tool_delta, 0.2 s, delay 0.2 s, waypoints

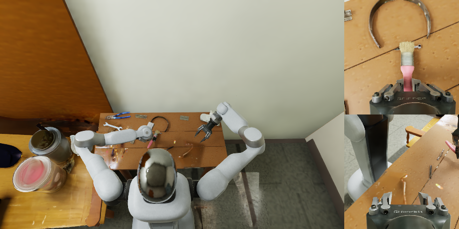R 217 1247 592, -56 71 -43, -60 1 80, 56. L -119 1358 642, 12 95 30, 92 0 -38, 18. Camera 1391, 2 84 54, 100 -2 0

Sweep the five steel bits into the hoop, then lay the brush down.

R500499500500500500499 L494542487507495475482
